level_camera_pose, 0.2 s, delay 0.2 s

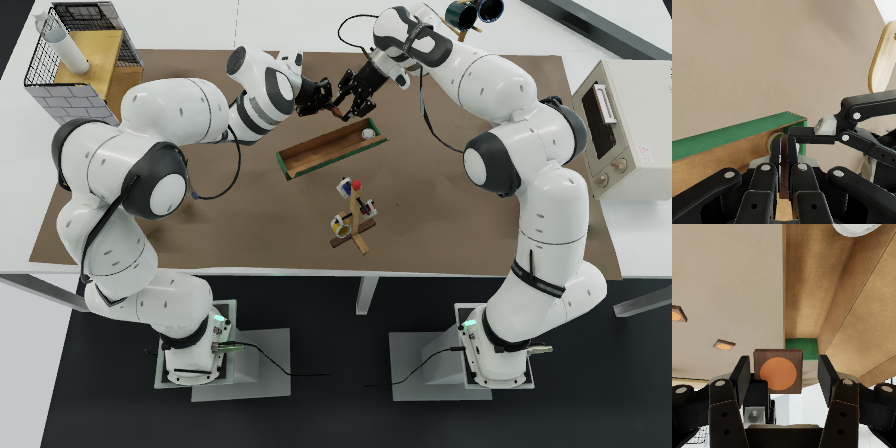R 14 949 774, -64 71 -30, 42 -1 -91, 58. L -19 939 785, 59 76 27, 69 -65 32, 8. Camera 1079, 0 92 40, 100 0 0
R503737443436571470542499409058 L495735446559576527569435532008

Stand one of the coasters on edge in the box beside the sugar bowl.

R509731443435570469543499409058 L494733446558577527569436533000
